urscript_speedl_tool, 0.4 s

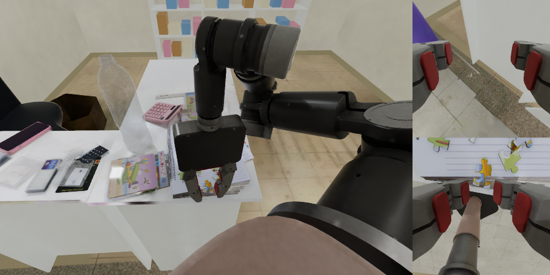R 7 513 290, 1 100 0, 98 0 19, 47. L -716 757 86, -50 68 54, 74 2 67, 106. Base. Head -44 45. Camera 532, 0 70 71, 100 0 0

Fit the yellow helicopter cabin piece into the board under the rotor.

speedl(in_tool([0.005, 0.004, 0.011, -0.01, 0.00, 0.00]), a=5) # right
rq_move(128) # right
speedl(in_tool([0.000, 0.000, 0.000, 0.00, 0.00, 0.00]), a=5) # left
rq_move(0) # left
set_base([0.000, 0.000, 0.000])
set_head([0.00, 0.00])
